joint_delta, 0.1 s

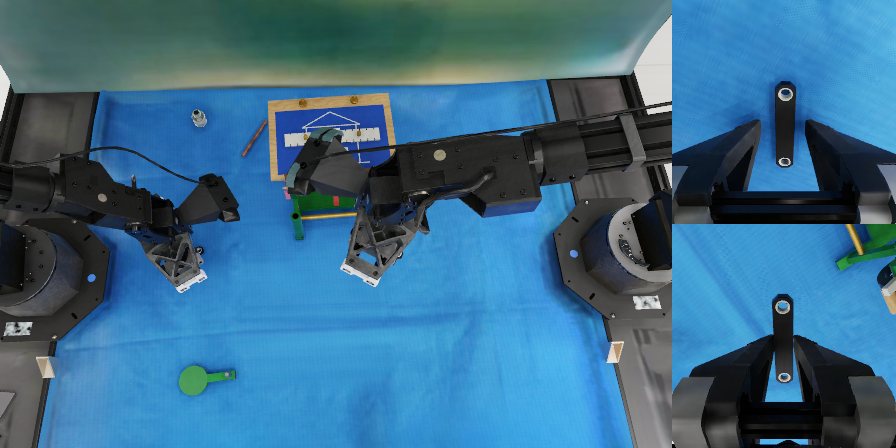R joints 2 8 3 -2 74 31, -8 -58 186, 5 8 -100, 87 -49 0, 14. L joints 9 -5 56 0 39 -22, 34 251 13, 1 1 -100, -86 -50 -2, 32. Camera -207 3 771, 36 -1 -93, -3 -100 0

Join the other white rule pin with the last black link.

R474511432488551545487 L496501500499501498501
